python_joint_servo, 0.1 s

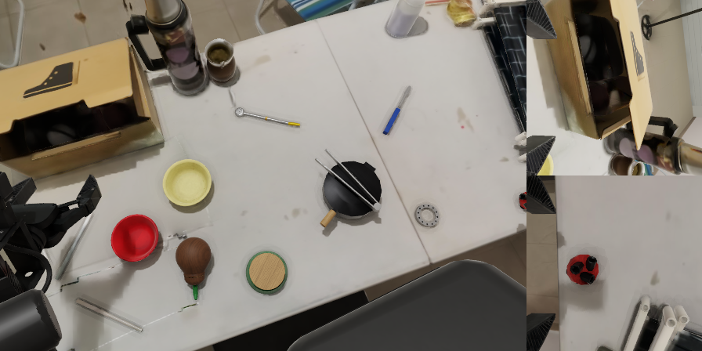R joints 85 -68 -66 -113 -79 72 -9, 150 -602 100, -5 -20 -98, 9 -98 19, 105. L joints 2 25 19 -137 7 79 -34, 477 344 232, 78 -20 -59, -26 -96 -2, 104. Camera 166 63 862, 30 -10 -95, -32 -95 0
right.servo_j([1.479, -1.184, -1.147, -1.979, -1.379, 1.264, -0.160])
right.gripper.move(0.105)
left.servo_j([0.029, 0.443, 0.326, -2.396, 0.129, 1.373, -0.586])
left.gripper.move(0.104)

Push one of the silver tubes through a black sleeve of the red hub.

right.servo_j([1.470, -1.330, -1.067, -1.848, -1.453, 1.270, -0.208])
right.gripper.move(0.072)
left.servo_j([0.064, 0.547, 0.329, -2.339, 0.141, 1.363, -0.651])
left.gripper.move(0.062)
